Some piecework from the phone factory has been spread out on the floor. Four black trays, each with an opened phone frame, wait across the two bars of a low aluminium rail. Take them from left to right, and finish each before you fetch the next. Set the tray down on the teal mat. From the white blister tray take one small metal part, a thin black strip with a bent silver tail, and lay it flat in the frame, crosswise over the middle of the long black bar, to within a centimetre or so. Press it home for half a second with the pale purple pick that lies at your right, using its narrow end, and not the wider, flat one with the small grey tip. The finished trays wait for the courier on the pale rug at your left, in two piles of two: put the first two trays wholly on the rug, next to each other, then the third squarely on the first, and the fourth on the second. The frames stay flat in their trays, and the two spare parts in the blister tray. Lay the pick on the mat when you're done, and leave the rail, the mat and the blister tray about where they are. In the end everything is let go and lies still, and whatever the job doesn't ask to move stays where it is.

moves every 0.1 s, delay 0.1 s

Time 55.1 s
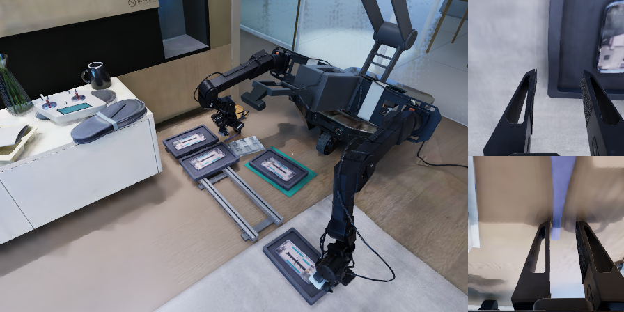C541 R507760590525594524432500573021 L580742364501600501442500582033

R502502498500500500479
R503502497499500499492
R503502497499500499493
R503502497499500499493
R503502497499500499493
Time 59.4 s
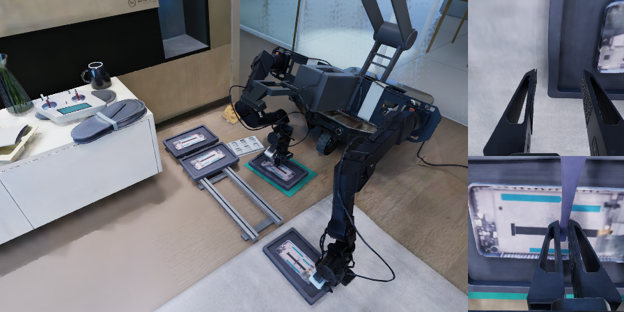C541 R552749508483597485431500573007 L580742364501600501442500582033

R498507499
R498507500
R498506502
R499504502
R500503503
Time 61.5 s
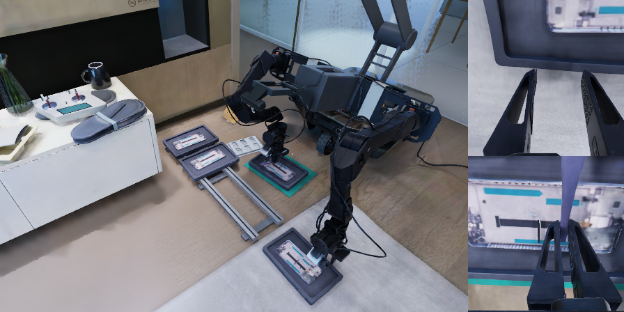C541 R547747514492599490431502573007 L582743387501600499439502579033

R464500561508500494493 L505499575502498500500
R462499562508500495493 L505499575503498500500
R462499562508501495493 L505498574503498501500
R462499563508501494493 L505498573502498501500
R462499563509500494493 L505499574502498500500
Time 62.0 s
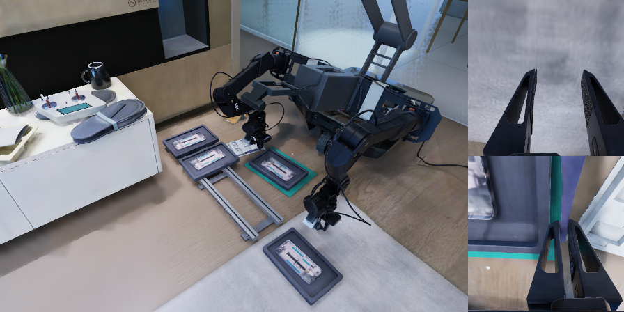C541 R532749544505600501431503573007 L583743420500600498435502576033

R462500564509500495493 L505500577503499499500
R462500563509501495493 L503500576503499500500
R463500563509501495493 L499500575503499500500
R462501560508501496493 L497501574
R467503549507501497493 L492501573
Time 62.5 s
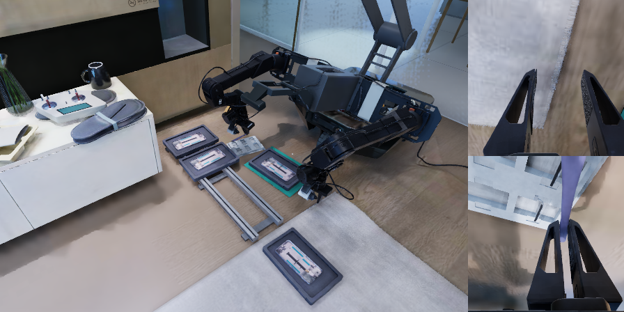C541 R517749574519597514431503573007 L584743454501600498431502573033

R473505539506500498493 L489502572
R484516521 L484502567502500501500
R491527510 L482502563
R497525502 L485502548
R500519499 L488501536
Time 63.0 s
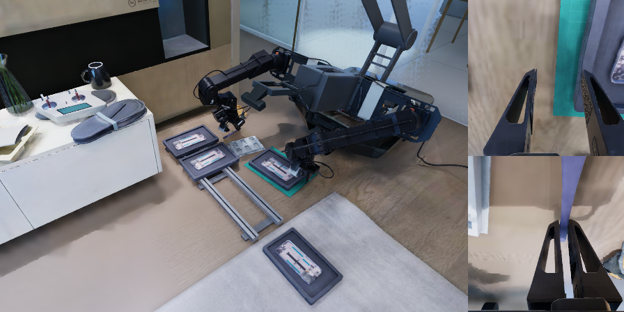C541 R507756589522595521432500573007 L579744485501600500431501573033

R501510496 L494500518
R501504496 L496500506
R501501496
R501500497
R501500497
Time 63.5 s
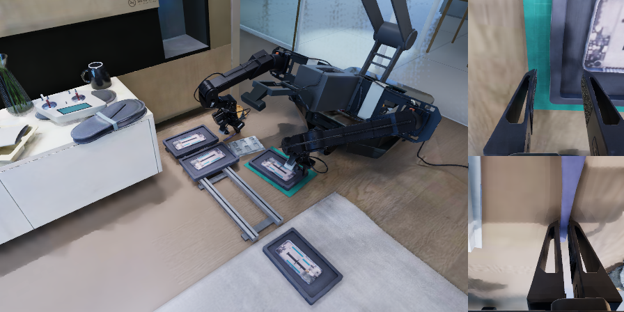C541 R507760589522595521431500573007 L576745491501600501432500573033

R500500497
hold
hold
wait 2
L501509500
L501517500500499500500
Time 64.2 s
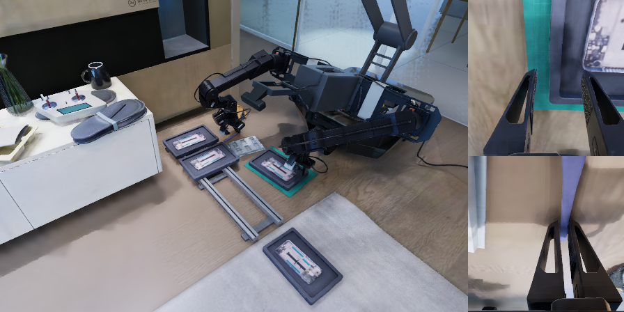C541 R507760588522595521431500573007 L576745492501600501432500573033

L502524501500498500500
L502527499
L502522498
L502516498
L500508499
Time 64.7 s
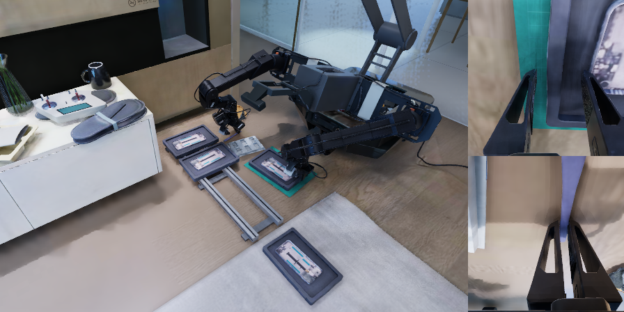C541 R507760588522595521431500573007 L577754492501600501430500572033

L500504499
L500502499
L501502499
L501502499500500500467
L502502499500500500467
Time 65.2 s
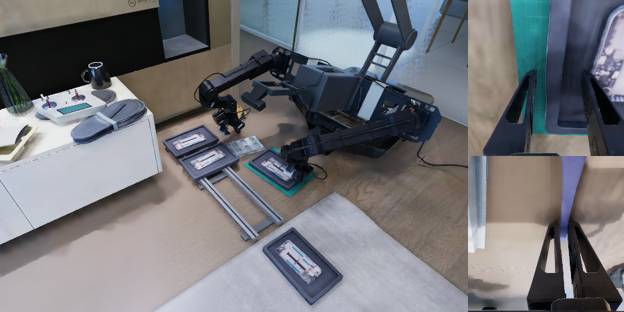C541 R507760588522595521431500573007 L576755492501600501430500571026

L501501499500500500481
L500500500500500500490
L500500500500500500490
L500500500500500500490
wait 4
R500500500500500500514 L503489497
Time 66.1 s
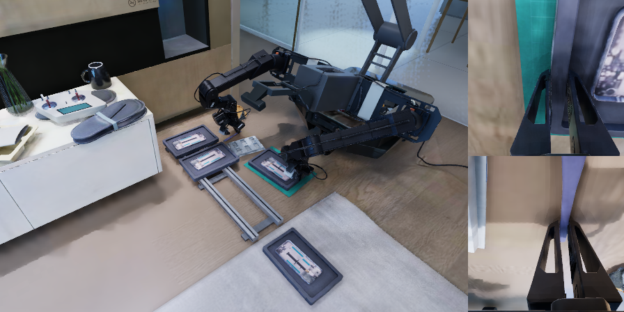C541 R507760588522595521431500573007 L577756492501600500430500572010

R501499500500500500514 L505478494
R500486500500500500511 L511471484
R500473500 L512468477
R498468492500507501514 L523477461
R496469486501513503513 L532487449
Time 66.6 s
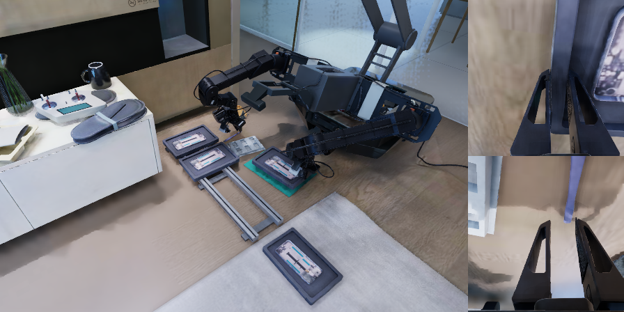C541 R508754587523595520433501574023 L581746485500600501430500572010

R493475472501522505507 L539493439
R493481462501529506500 L540492438
R492484454499531507500 L537492438
R492484451499532507500 L535492436499501499491
R490485450499533507500 L531494434
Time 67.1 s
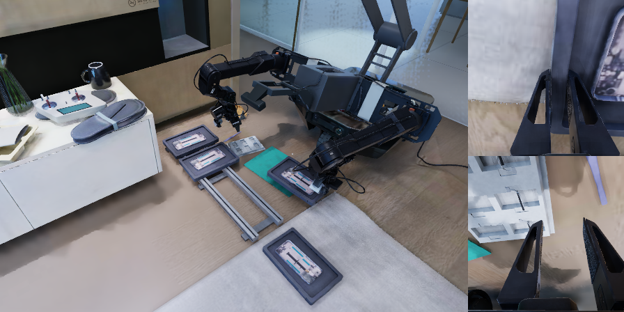C541 R505743572521597513477492597033 L598743457500600502431498573010

R490486450499533507500 L529495432498501499491
R491489454499533508500 L525496431498503499491
R492491457498533508500 L523498430497503499491
R494494461499533507500 L517500427497503500491
R494496464499533507500 L514501426497504500491
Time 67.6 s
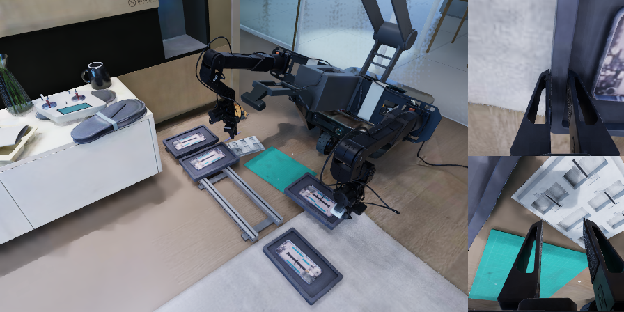C541 R501738551511599504541491591033 L611742426501600503436498576010

R495497465499532507500 L513501427497504500491
R495497467499531506500 L512501429497504500491
R496498473498523504500 L510504443497503500491
R497499480499516504500 L507508456498503500491
R499500491500508502500 L505520478
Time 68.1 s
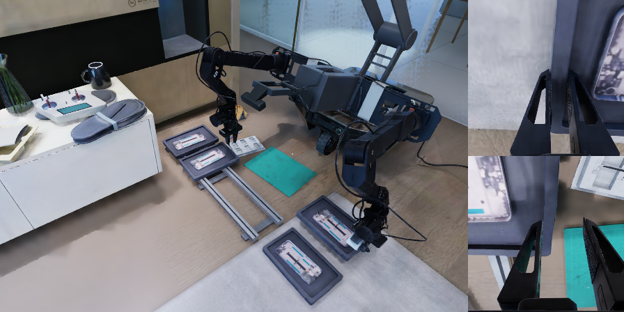C541 R498736537501600502582498557033 L617744395500600500442500581010

R501500496 L502530491
L501527499
L499520502
L497509501
L497503500
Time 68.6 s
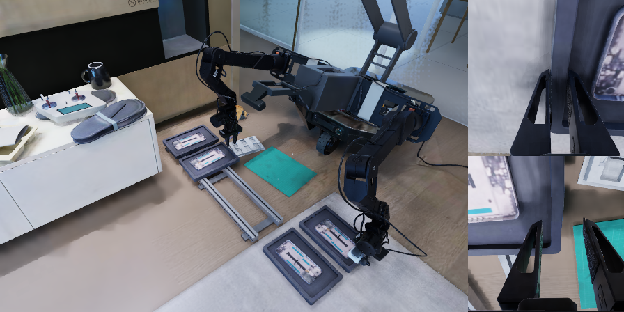C541 R498736535500600502584499554033 L619754391501600501442500582010

L497501501
L497500501
L497500500
hold
hold
hold
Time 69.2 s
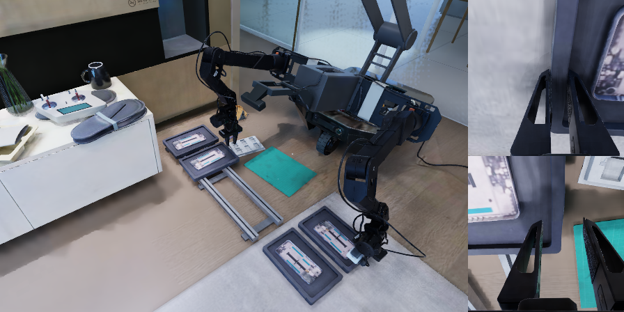C541 R498736535500600501584499554033 L618755391501600501442500582010

hold
R498509499500498500500 L500499500500500500525
R498518499500497500500 L500499500500500500525
R498524499500497500500 L500486500500500500518
R497526501500497500500 L500474500
R497521501 L501467500
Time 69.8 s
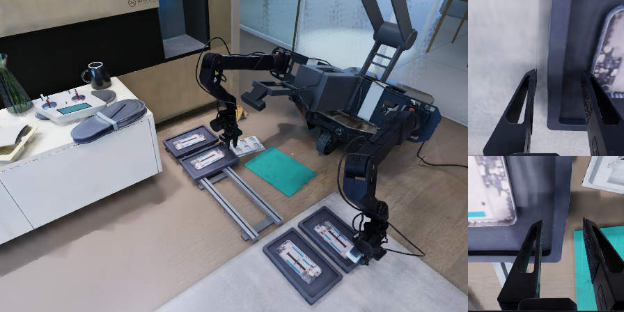C541 R498742533502600500582499558033 L617752391500600501442499582033

R498515502 L504468500
R498508501 L504481501
R498503501 L504492501
R498501501 L503498502
L505499502
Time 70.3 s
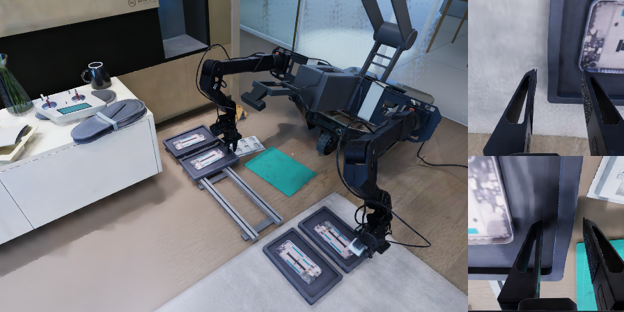C541 R498747534502600500581498558033 L616742391500600500442500582033

R499501501501500501467 L504500501
R498501501501500501467 L504500501
R499501500500500501481 L503500501
R500500500500500500489 L502500501
R499500500500500500489
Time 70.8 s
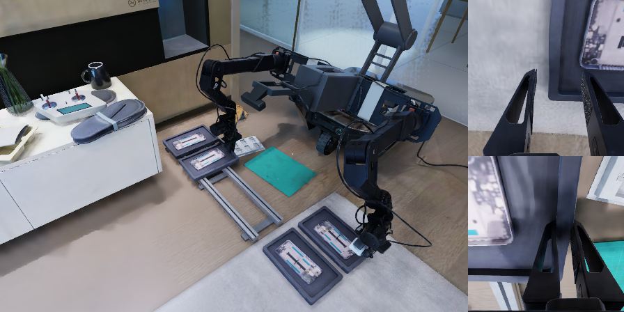C541 R498747534501600501581499558011 L617742391500600500442500582033

R499500500500500500489
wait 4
R500490500
R501480500500499501490
R506480500500492500490
R513487500499486499490
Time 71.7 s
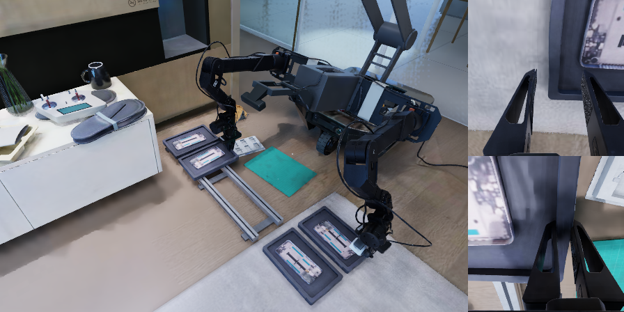C541 R497744535500600502580499560011 L617742391500600501442500582033

R522494500499478499490
R527498500500471500490
R532500500500468499490
R535500502500468498490
R535500502500468498490
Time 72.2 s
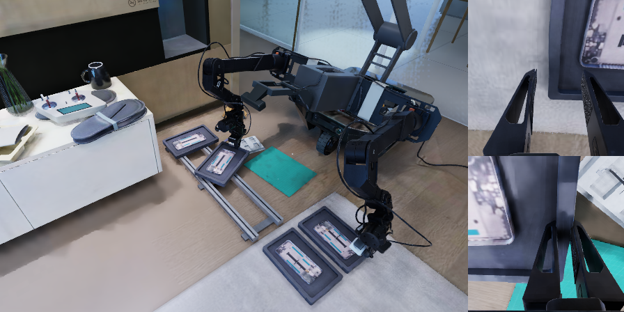C541 R506742535498600501543500590011 L617742391500600501442500582033

R535500501500467498490
R535500501500467497490
R535499501499467497490
R534499501499467498490
R535499502500467498490
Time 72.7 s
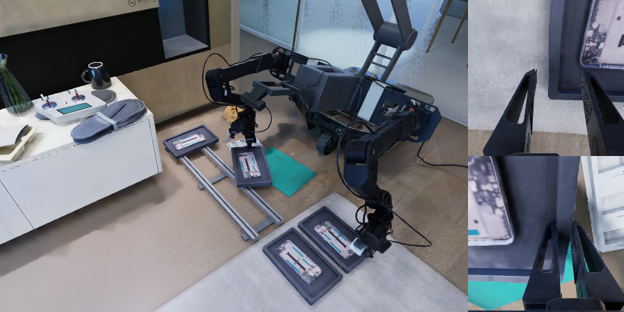C541 R520743536498600501482499598011 L617742391500600501442500582033

R535499502500468498490
R533499502500469498490
R527503501500476498490
R522507501500483498490
R513520500499491498490
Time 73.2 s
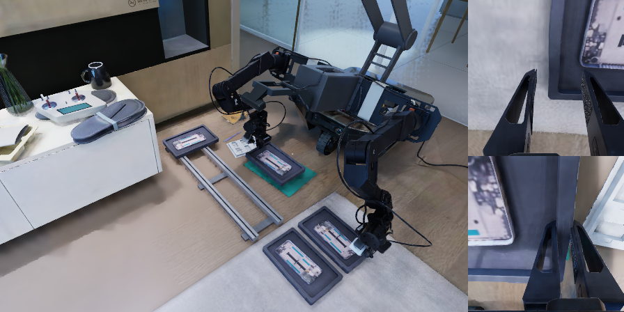C541 R533745537499600501436498577011 L617742391500600501442500582033

R508531499499496498490
R502528499
R500520501
R502509500
R502502499
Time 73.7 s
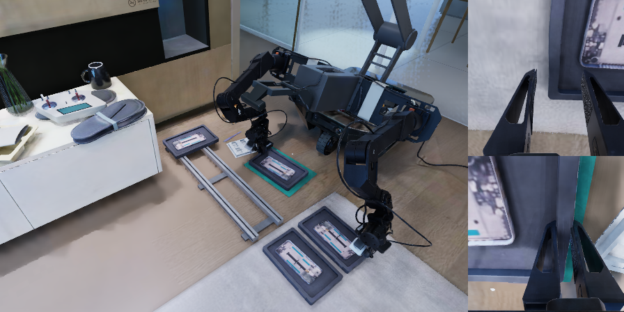C541 R535756536500600501431499573011 L617742391500600501442500582033

R502499500
R502499500
R502499500
R502499500
R502499500
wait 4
R501499500500500500523
R501499500500500500523
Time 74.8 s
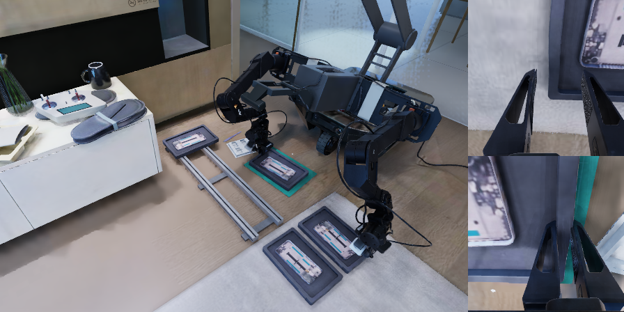C541 R536756536500600501431500573013 L617742391500600501442500582033

R500490500500501500518
R498481501
R489482503500503501489
R481489506499506501488
R465497514500512501493
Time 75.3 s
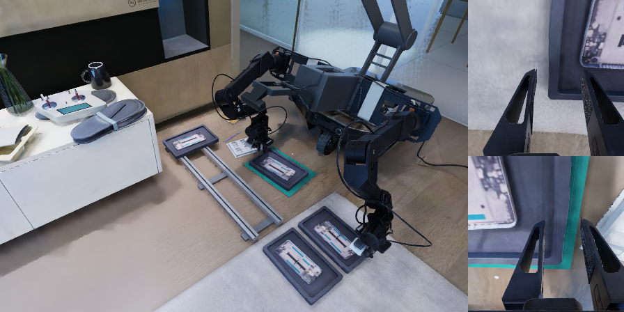C541 R535750537502600500433501574026 L617742391500600501442500582033

R452502521501516502500
R444504524501517503500
R446504525501516502500
R456503520502513502500
R465502513501509503500
